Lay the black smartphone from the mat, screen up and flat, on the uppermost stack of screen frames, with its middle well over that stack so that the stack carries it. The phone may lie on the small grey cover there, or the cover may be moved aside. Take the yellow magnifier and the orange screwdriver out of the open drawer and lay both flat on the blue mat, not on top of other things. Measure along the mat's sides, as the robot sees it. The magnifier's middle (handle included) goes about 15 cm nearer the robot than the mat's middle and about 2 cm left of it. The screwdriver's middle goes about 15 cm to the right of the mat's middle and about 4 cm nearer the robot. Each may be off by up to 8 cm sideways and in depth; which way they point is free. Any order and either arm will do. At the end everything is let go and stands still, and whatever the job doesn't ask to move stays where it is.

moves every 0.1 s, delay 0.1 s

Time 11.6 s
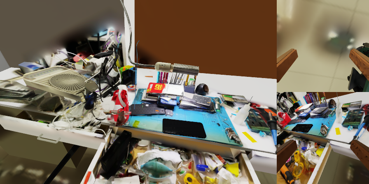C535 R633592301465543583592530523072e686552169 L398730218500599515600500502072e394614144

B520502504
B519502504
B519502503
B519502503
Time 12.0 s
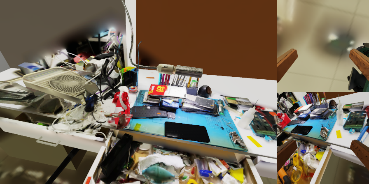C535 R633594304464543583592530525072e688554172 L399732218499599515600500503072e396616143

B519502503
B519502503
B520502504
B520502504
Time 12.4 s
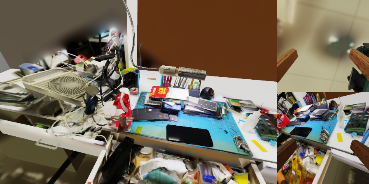C535 R629588303465543583592530523072e682548170 L394726220500599515600500502072e390610146

B520502504
B520502503
B519502503
B519502503
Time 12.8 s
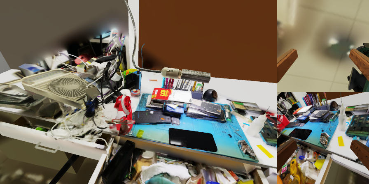C535 R632594299466543584593530522072e683553165 L395732219500599515600500500072e390615145

B519502503
B519502504
B519502503
B515502502
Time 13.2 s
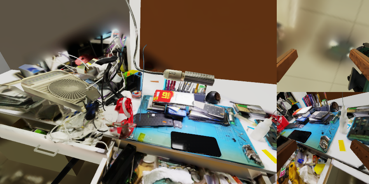C535 R630593303464543583592530524072e684553171 L395731219500599515600500503072e392615145

B510502502
B505501501
hold
hold
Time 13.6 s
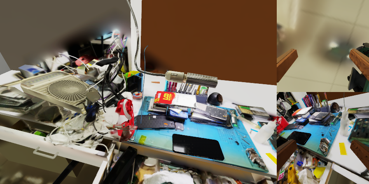C535 R632592300465543583592530523072e685552168 L397730218500599515600500502072e393614143

hold
R500501500500500499500e500498500
R501502501499499497500e502493504
R502504501497498495500e505485510
R502505503495498493500e506476516
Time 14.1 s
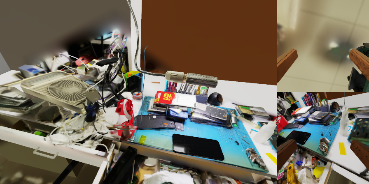C535 R632593300465545582593529524072e686549170 L397730218500599515600500502072e393614143

R502507505494497491500e507469523
R503507506494496488500e507463528
R503508507493495486500e505458534
R502508509492495485500e502454541
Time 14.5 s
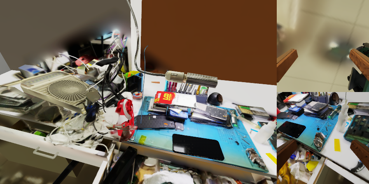C535 R633596302469557576595517526072e688536180 L397730218500599515600500502072e393614144

R501508511492494484500e497451547
R498508513492493482500e491449552
R495508514491493481500e484448558
R494503517493492480500e476449560
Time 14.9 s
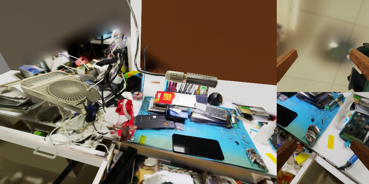C535 R633600307479573565594498533072e686516200 L397730218500599515600500502072e393614143

R488505518494491480500e469453564
R484505520495491479500e461457566
R478506520495490479500e453462567
R470506521496489480500e446468565
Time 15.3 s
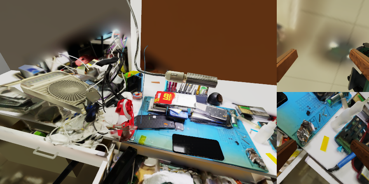C535 R629602314495583556585474545072e672497226 L397730218500599515600500502072e393614143

R464507521497488481500e440475562
R459509519498487482500e434481558
R454510516499487483500e430487552
R449511513500487485500e428493546
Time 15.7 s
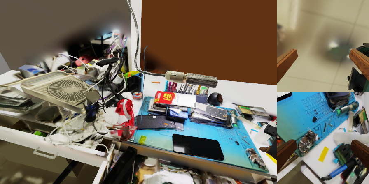C535 R614605322510584553566455560072e647487251 L397730217500599515600500502072e393614143

R444513509501486486500e427499540
R443515505501486487500e427504533
R442516501501487489500e430507526
R443515497502487491500e434509519
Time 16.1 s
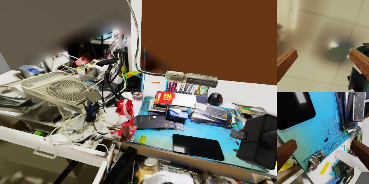C535 R593611326517581556544443570072e618486267 L397730217500599515600500502072e393614143

R445516493502487493500e439511513
R449515491501488494500e445511508
R454514490501490495500e452511504
R460512490501491497500e460511502
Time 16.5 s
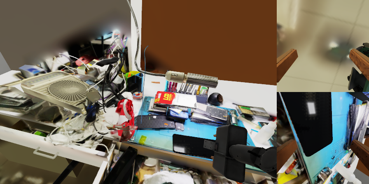C535 R572617323516578560525438574072e594490272 L397730217500599515600500502072e393614143

R467510490501492498500e469509500
R476507492501495498500e477507500
R485505495501497499500e486505500
R492502498e495502500
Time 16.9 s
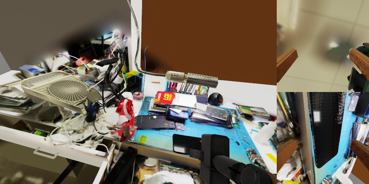C535 R560620320513577563516436575072e582493273 L397730217500599515600500502072e393614143

R497500500
hold
R498500500
R498501500
R498501500
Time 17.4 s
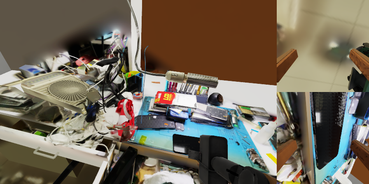C535 R560621319513576563516436575072e581494273 L397730217500599515600500502072e393614143

hold
hold
hold
R500503501
R501507503
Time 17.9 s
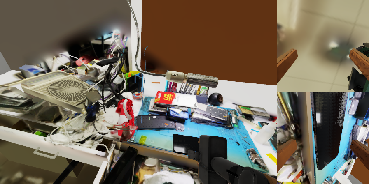C535 R559621319513576563516436575072e581495273 L397730217500599515600500502072e393614143

R501509503
R501509503
R501508503
R501508503499499500500
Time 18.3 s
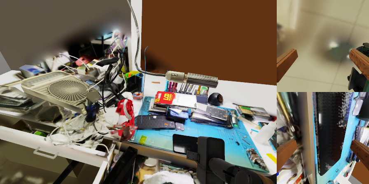C535 R559624321512577563516436575072e581498275 L397730217500599515600500502072e393614143

R502509503
R502509504
R502508504
R501508503
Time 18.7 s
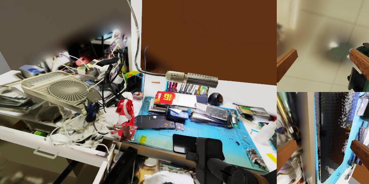C535 R559628322512577563515436575072e581500277 L397730217500599515600500502072e393614143

R501505502
R501505502
R501506502
R501505502
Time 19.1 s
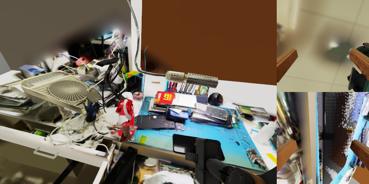C535 R560630323512577563515436576072e581503278 L397730217500599515600500502072e393614143

R501505501
R501505501
R501504501
R500503501
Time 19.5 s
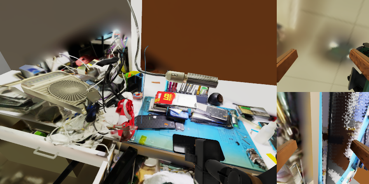C535 R560632323512577563515436576072e581505279 L397730217500599515600500502072e393614143

R500503500
R500503500
R500504500
R500503500
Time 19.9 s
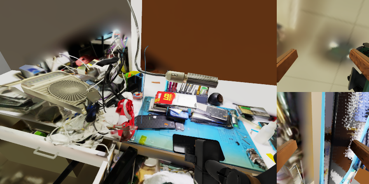C535 R560633324512577563515436576072e581506279 L397730217500599515600500502072e393614143

R500502500
R501503500
R501503500
R500503499
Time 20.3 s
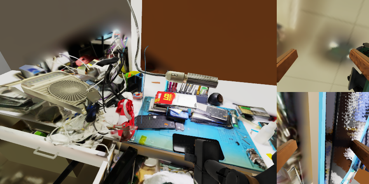C535 R560634325512576564515435575072e581507280 L397730218500599515600500502072e393614144

R500500500
hold
hold
hold
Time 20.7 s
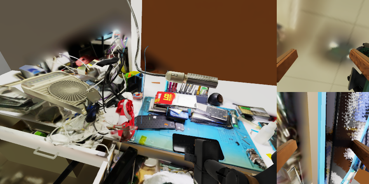C535 R560634325512576563515436575073e581507280 L397730218500599515600500502072e393614144

hold
R499502495
R498502491
R498502489
R497502489
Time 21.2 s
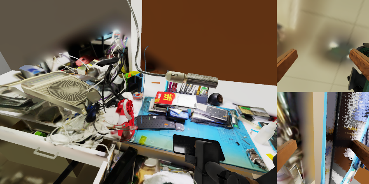C535 R560634323512576564515435575073e581507280 L397730218500599515600500502072e393614144

R498502493
R498502493
R498502491
R498502492
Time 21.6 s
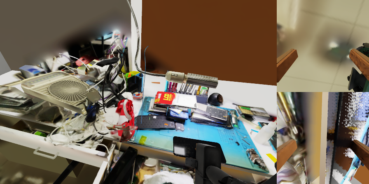C535 R560634320512576564515435574073e580507279 L397730218500599515600500502072e393614144

R498503492
R498503492
R498502492
R499502493
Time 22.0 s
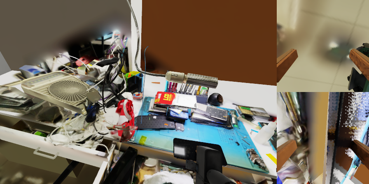C535 R559634318512576564515434574073e579507279 L397730218500599515600500502072e393614144

R498503494
R498503495
R499498499506499499490
R500494503513500498490
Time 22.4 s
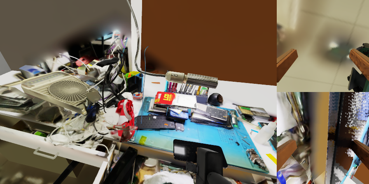C535 R559634316512574566515433573071e577508279 L397730218500599515600500502072e393614144

R500494504514500497486
R500493504514499497490
R500497502508499498495
R499502499
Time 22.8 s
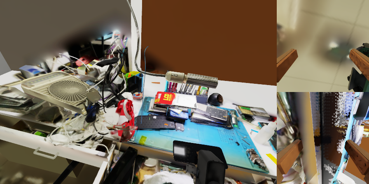C535 R559631317515560578512420559057e569514279 L397730218500599515600500502072e393614144

hold
hold
hold
R501499503506500499490
R502497506512499498490
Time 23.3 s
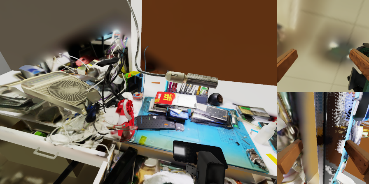C535 R559631318515558580512419557054e567516279 L397730218500599515600500502072e393614144

R502497505513498498485
R502495505513498498488
R501493503509499498486
R500491501506499498490
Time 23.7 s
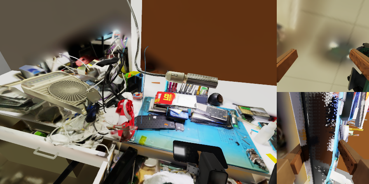C535 R560628320515542590508409541036e561524278 L397730218500599515600500502072e393614144

R500488501505500499487
R500488500505500499490
R499493500503500500475
R499499499500500500478
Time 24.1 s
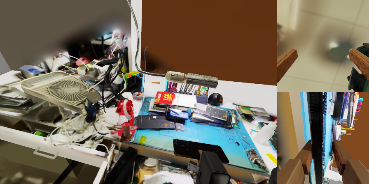C535 R560624321516535592506406534023e559525277 L397730218500599515600500502072e393614144

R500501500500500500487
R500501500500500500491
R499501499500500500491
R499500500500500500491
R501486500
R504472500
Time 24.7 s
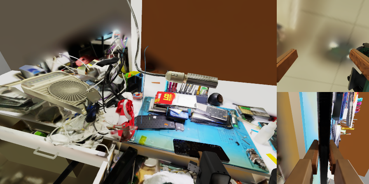C535 R561622320516534593507406534010e559524277 L397730218500599515600500502072e393614144

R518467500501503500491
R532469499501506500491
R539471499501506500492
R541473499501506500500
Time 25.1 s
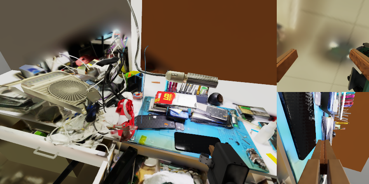C535 R569610320520534592508406533000e564512275 L397730218500599515600500502072e393614144

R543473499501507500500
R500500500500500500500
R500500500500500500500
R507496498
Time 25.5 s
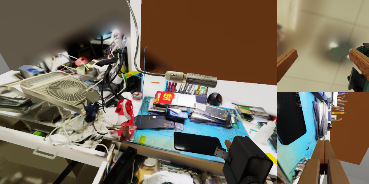C535 R579603320525532591510405531000e569506275 L397730218500599515600500502072e393614144

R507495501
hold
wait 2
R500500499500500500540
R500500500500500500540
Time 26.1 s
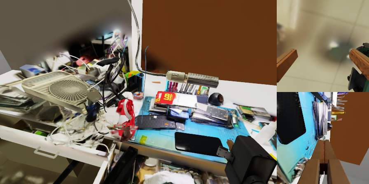C535 R581602319525533591510406531004e571504275 L397730218500599515600500502072e393614143

R500500500500500500540
R500500500500500500540
R500500500500500500540
R500500500500500500531
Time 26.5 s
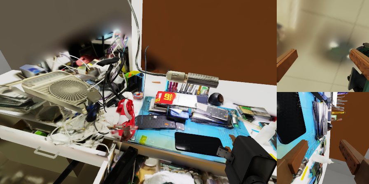C535 R581602319525533591510406531047e571504275 L397730218500599515600500502072e393614143

R500500500500500500519
R500500500500500500508
hold
hold
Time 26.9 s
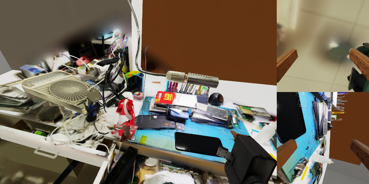C535 R581602319525533591510406531072e571504275 L397730218500599515600500502072e393614143

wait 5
R502501501498501500500e503497500
R505504501493503499500e513488499
R506505502488505499500e525478497
R501505502483504502500e535470494
R492501502481501505500e541465490
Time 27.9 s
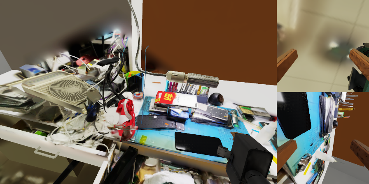C535 R582605319530546584511411545072e578498274 L397730218500599515600500502072e393614143

R483494502482498507500e542466486
R476489502485495508500e539471485
R476486503490494508500e532478486
R483489502495496506500e520487491
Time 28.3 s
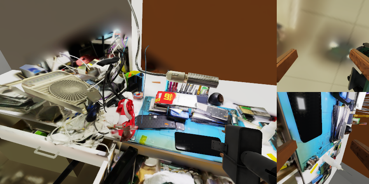C535 R575603319520568571515427566072e593485269 L397730218500599515600500502072e393614143

R493495501498499502500e507495496
R498498501
hold
hold
